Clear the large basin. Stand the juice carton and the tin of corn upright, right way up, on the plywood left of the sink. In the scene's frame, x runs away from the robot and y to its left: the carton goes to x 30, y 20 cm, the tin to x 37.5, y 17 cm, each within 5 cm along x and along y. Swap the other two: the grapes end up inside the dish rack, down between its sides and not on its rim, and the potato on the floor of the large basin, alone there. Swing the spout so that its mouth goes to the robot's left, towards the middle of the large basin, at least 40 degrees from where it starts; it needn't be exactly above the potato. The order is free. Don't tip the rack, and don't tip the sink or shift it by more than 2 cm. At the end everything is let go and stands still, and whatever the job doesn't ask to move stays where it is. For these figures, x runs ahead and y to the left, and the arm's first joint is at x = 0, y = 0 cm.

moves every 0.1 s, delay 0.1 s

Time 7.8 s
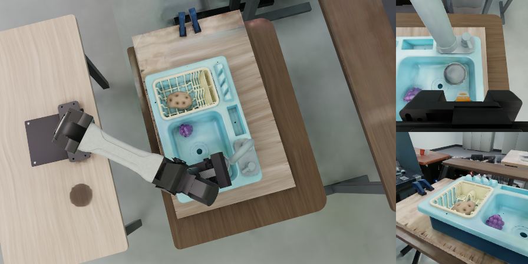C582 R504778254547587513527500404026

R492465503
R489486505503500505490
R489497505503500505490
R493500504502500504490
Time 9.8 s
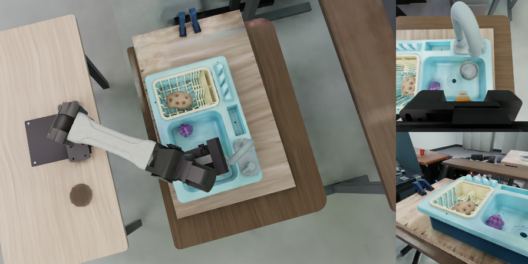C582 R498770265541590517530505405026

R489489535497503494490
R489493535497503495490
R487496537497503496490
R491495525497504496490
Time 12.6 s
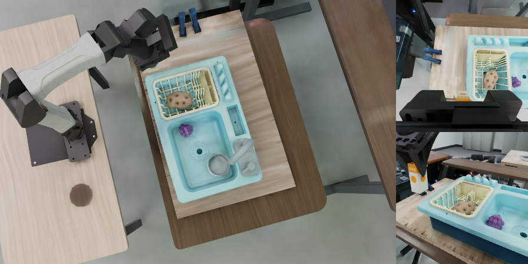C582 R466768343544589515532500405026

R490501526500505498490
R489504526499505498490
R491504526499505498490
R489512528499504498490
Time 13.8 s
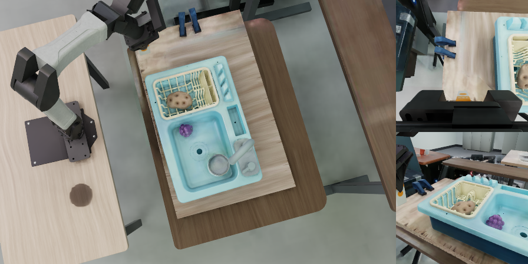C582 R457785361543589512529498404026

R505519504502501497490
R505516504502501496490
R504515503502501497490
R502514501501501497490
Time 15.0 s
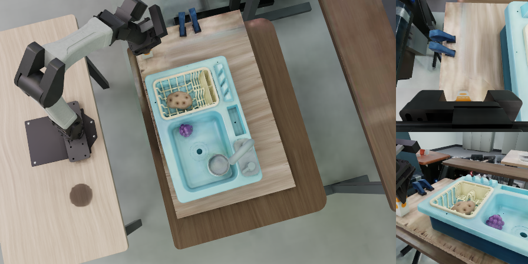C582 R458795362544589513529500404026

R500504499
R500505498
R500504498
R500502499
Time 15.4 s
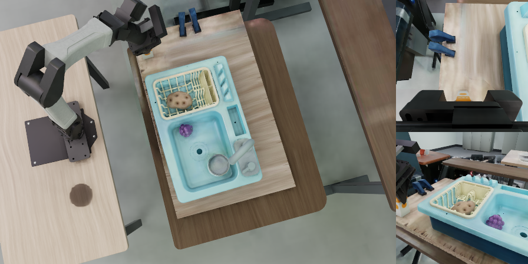C582 R458796362545588513529499404026

R500502499
R500502499
R500502499
R501502499
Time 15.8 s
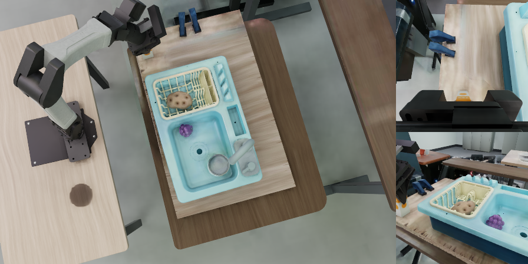C582 R458796362546588513529499404026

R500502499
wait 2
R500502499
hold
R500502499500500501523
R500502499500500500523
R500502499500500500522
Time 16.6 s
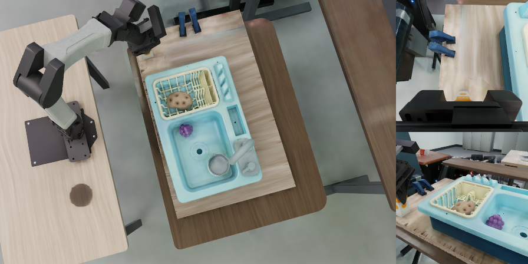C582 R458796362546588513528499404035

hold
R502497502
R502497502
R502497502
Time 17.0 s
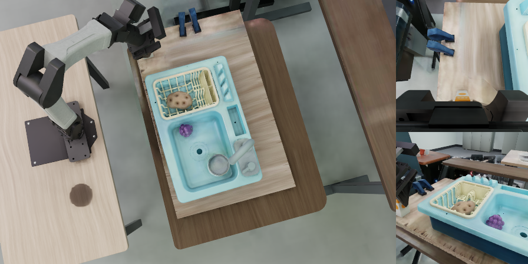C582 R458797361546588513528499404048

R501497502
R500493502
R499490501
R495482499
R490475496
R484463491499501501500
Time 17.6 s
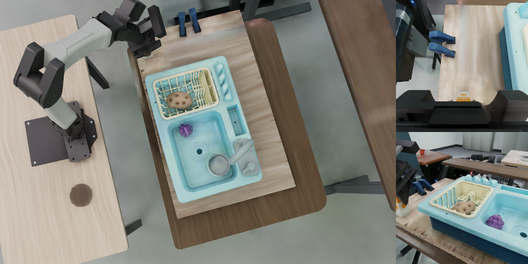C582 R458795362546588513528499404048

R481452488
R486450477500503500516
R491456467499505500516
R500471456496508501509
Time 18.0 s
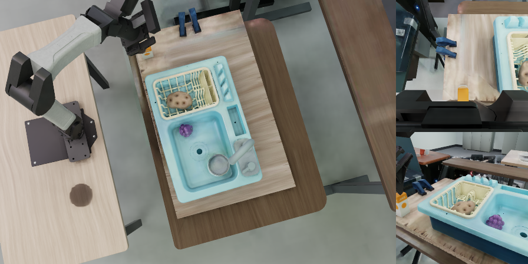C582 R455783360547587515528501404061

R509483451495509502500
R513490453495509501500
R515493455496507501500
R515495457497505500500
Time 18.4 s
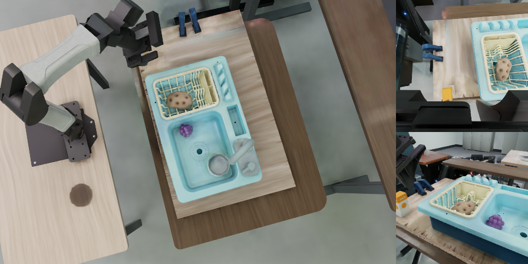C582 R460777348548587507517499401064

R517498455497505501500
R510501466497503502500
R509501469497502502500
R510501470498502502500
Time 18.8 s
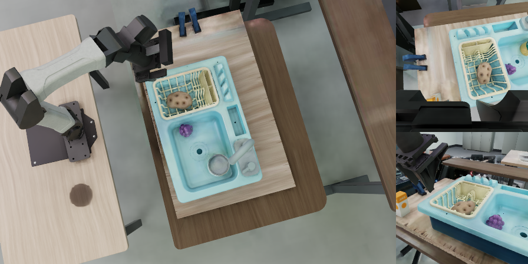C582 R467776335549587500507497400064

R511501468499502501500
R510501472499502501500
R508501478499501501500
R506500484
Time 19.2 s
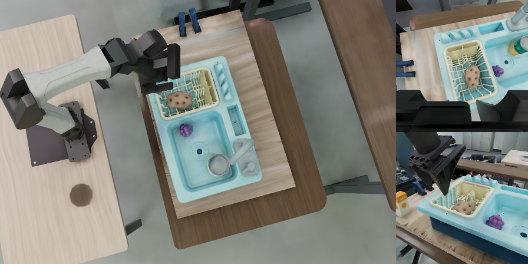C582 R472776326548588496500495400064

R506500487500500500500
R506500488
R506500490
R505500493500499500500
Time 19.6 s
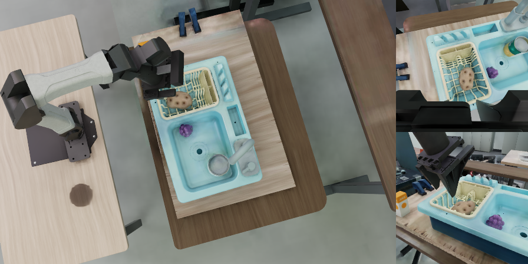C582 R474776321548588494499494400064

R504500494
R504501494500500500500
R505500493
R505500495
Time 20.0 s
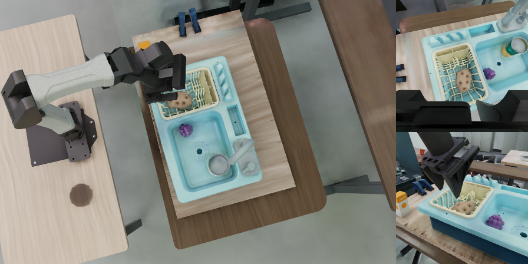C582 R475776319548588493497494400064

R504499497
R502499500
R502499501
R502499501
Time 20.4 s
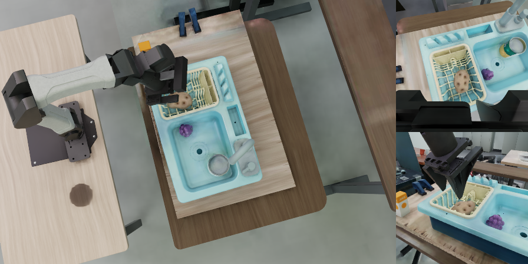C582 R476776318548588492497493400064

R502499501
R501499501
hold
hold
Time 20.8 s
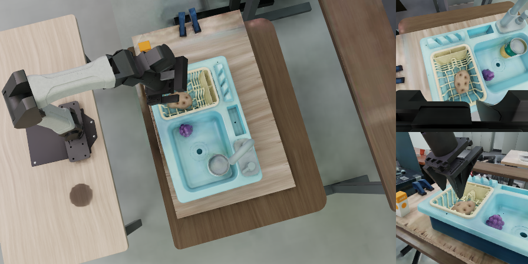C582 R476776318548588494498494400064

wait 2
R502502500500503500500
R505505501500505500500
R511513501500510500500
R516520502500514500500
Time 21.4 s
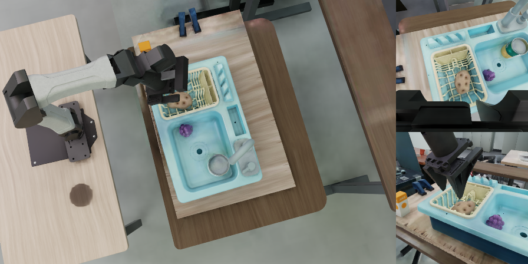C582 R477777318547588494497494400064

R519525500500514499500
R520525498500512498500
R518520496500509497500
R515518495500506497500
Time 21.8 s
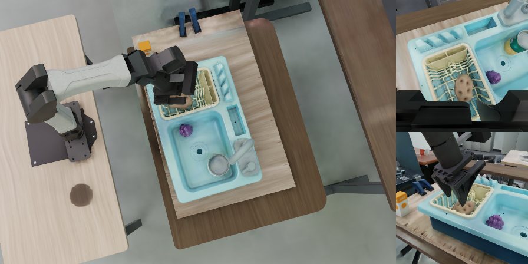C582 R482785319545589489488494401064

R511518495500504498500
R507519495499503499500
R503519495499503501500
R501518495
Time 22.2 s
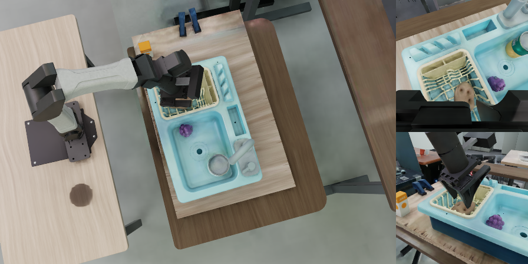C582 R487788318547587489485496401064

R500515495
R499515495
R499516496
R499517496
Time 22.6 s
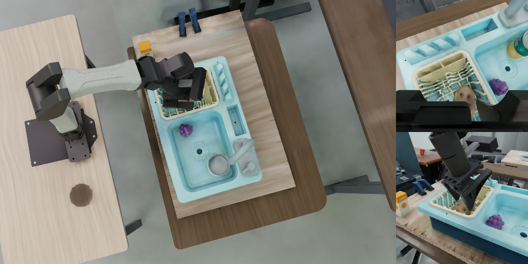C582 R489791318548587489483496401064

R497515496
R495512496
R494509497
R493509497
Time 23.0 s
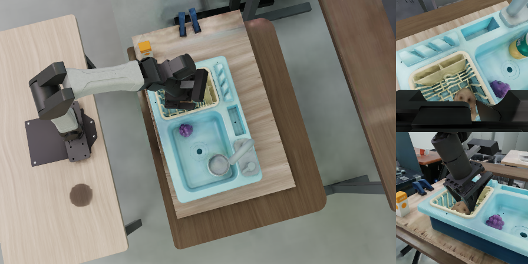C582 R490793318548587488483496402064

R494508497
R496505498
R498503499
R499501499
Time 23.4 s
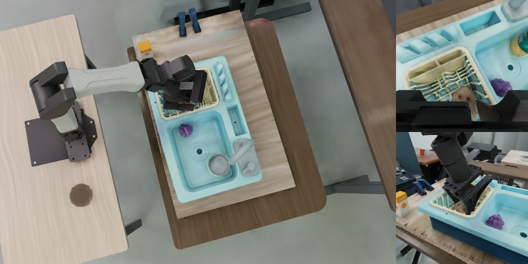C582 R488795317546588488483495402064

hold
R500499499499500499460
R500499499499500499460
R500499499499500500460
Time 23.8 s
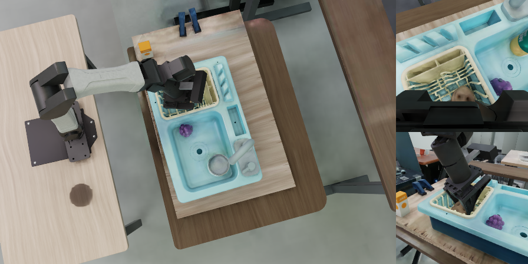C582 R488795317546588487483495402052

R500499500499500500460
R500499500500500500460
R500499500500500500460
R500493500
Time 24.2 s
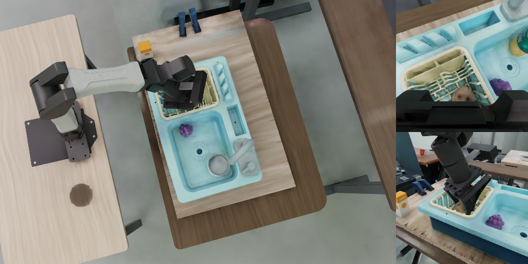C582 R488795317546588487482494402050

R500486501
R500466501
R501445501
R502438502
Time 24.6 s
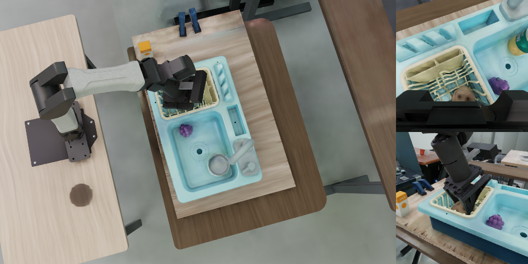C582 R488792317544589486483493402050

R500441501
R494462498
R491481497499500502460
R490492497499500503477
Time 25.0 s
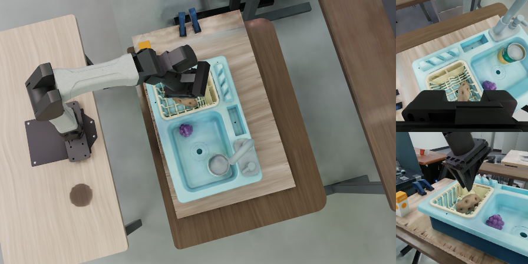C582 R490778317548587487482495402012

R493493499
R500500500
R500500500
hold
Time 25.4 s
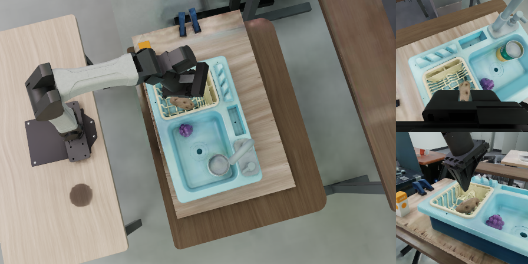C582 R488778317545588486482493402000

hold
R497499502500500498540
R493498502500500497540
R483496503499501493540
R479491505499502490520
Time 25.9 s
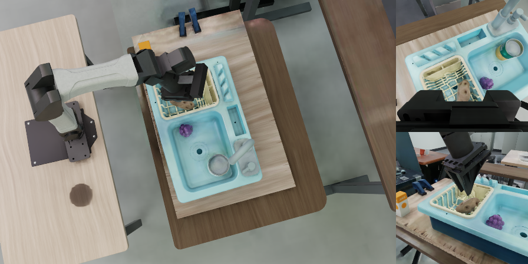C582 R487779316545588484482492402038

R483488507500502489500
R489488507500503489500
R493491504500504490500
R492494504500504492500
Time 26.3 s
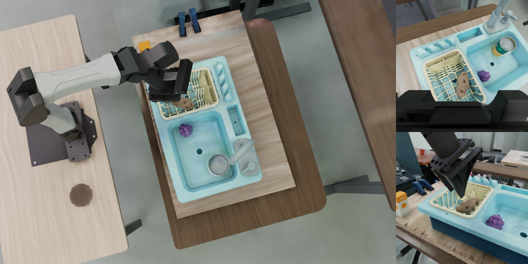C582 R480777317551584483481491402048

R492494504500503493500
R494493504501503493500
R496494503501502493500
R496495503501502494500
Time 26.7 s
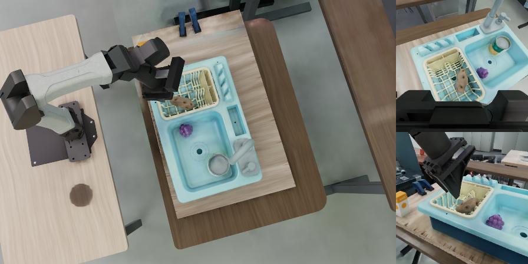C582 R476777317555581480479490403048

R496495503501502494500
R495495504501502494500
R497495504502502495500
R500495503502502496500
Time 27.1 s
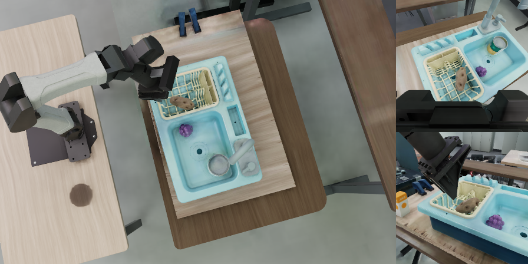C582 R474776317557579479478490403048

R502496503502501497500
R502497503502501497500
R502497503502501497500
R501497503502501498500
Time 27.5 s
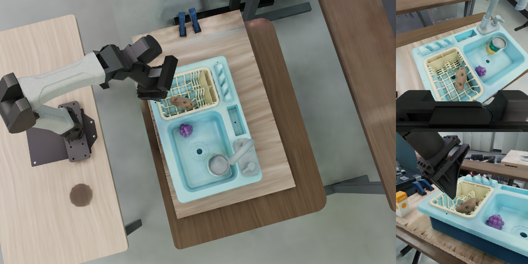C582 R474776317558579479477490403048

R501497503
R500498502
R500499502
R501499501
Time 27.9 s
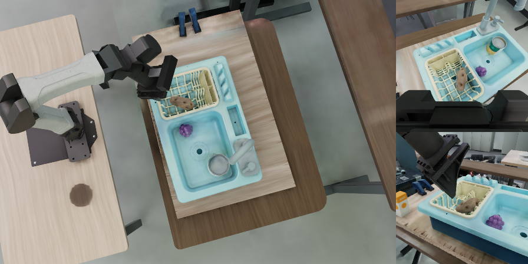C582 R474775318559578479476492403048

hold
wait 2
R505506499
R509511498
R518522495
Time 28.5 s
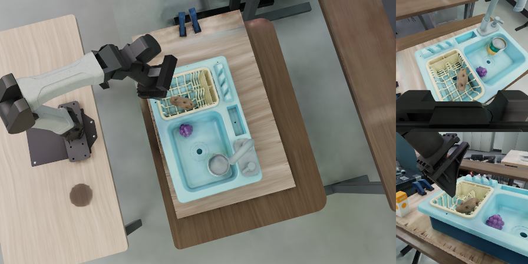C582 R475775319560578480476493403048

R523532493499500501500
R522533493
R520529495
R519522498
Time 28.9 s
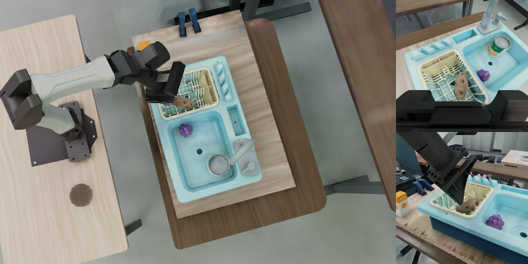C582 R480783316559578478474492404048

R519519498
R515519498
R511518498
R508515498499498502500
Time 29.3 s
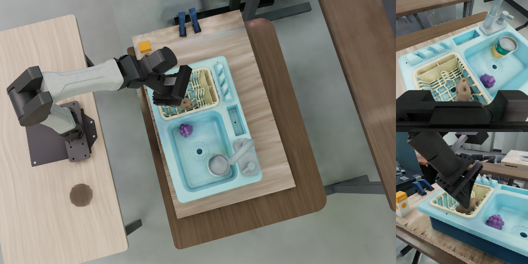C582 R485787316561577478474493404048

R507514497499499503500
R506514497499499503500
R506514496500499503500
R507513497
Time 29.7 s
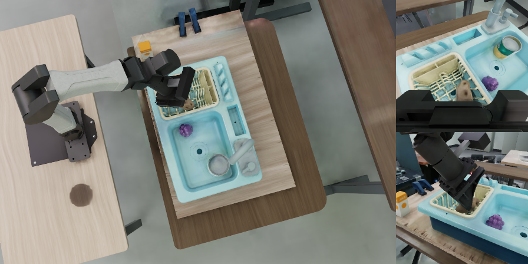C582 R487790315560577478474493404048

R505512497
R503511498499498503500
R501510499499498503500
R500509499499498503500
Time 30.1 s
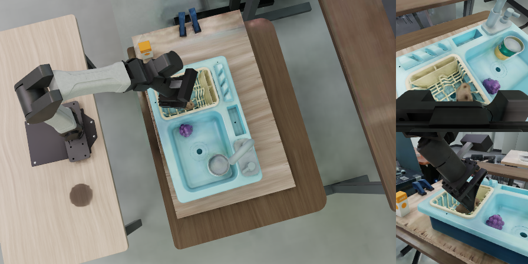C582 R489791315561576478474493404048

R499509498499498503500
R499509498499499503500
R499508498500499503500
R498506498
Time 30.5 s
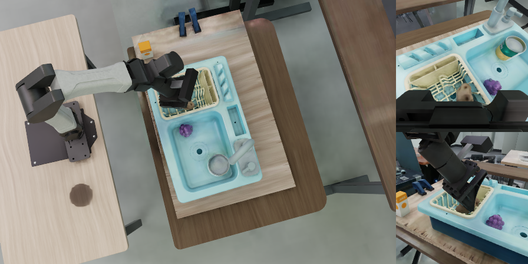C582 R489792315560577479475493403048

R499502499
hold
hold
hold
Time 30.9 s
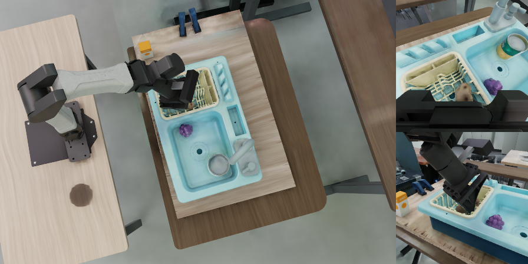C582 R488793314559578479476492403048

R500500500500500500460
R500500500500500500460
R500500500500500500464
R499500500499500500466
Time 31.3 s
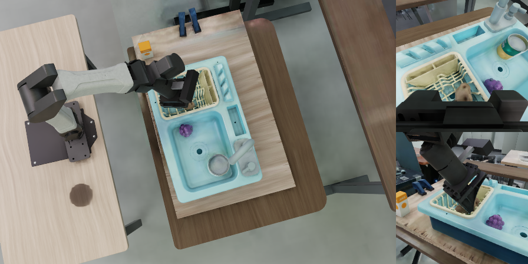C582 R489793315559578479476493403034

R499500500499500500467
R499500500499500500467
R499497499
R499494499
R498482500
R497470501
R496454502
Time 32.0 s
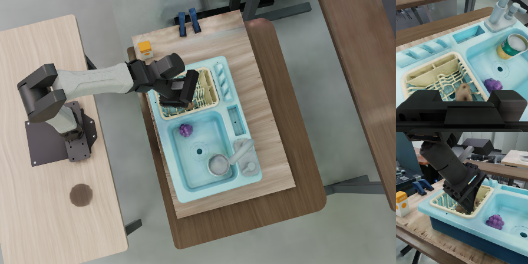C582 R488793314558579479476492403033

R498441502
R498444503501501497490
R495455502
R492474500
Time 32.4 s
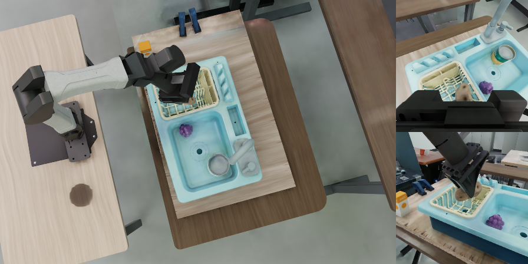C582 R489779315560578480476493403033

R491487499
R494490499
R498488501
R500487502
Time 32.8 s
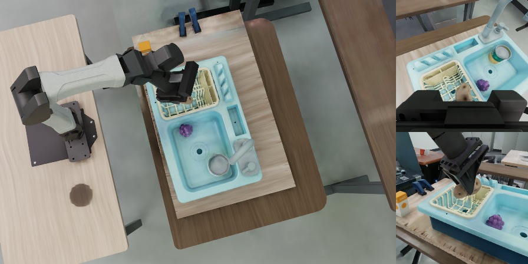C582 R487777315557579479477491403033

R501487502500501497490
R502487502501501497490
R502490501501501497490
R501493500
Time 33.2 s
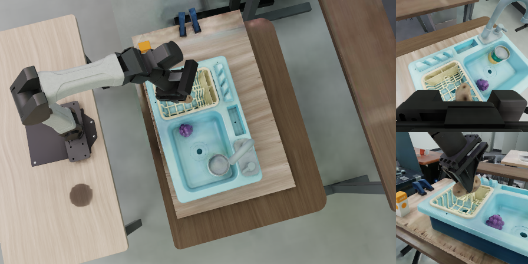C582 R487775315558579479476491403033

R500498500
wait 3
R501501495499499501490
R502501490498498501490
R506501476495495503490
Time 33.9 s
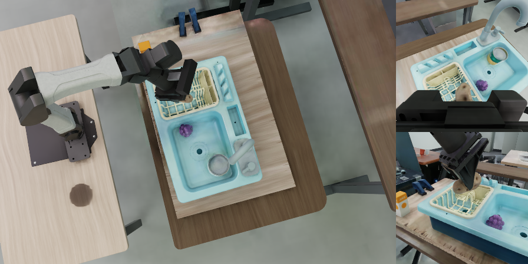C582 R487774315559578479475492403033

R508500465493493504490
R511500455491491505490
R512499455490489504490
R514499458490487504490
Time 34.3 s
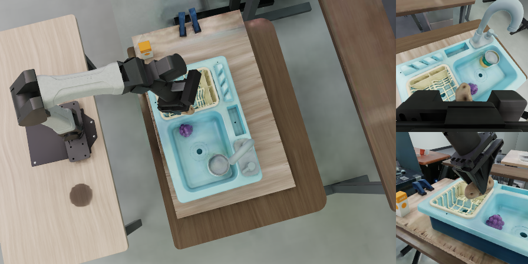C582 R489774304556579474478484404033

R512499473494488502490
R513499473494488502490
R515500469493487502490
R517500462491487502490
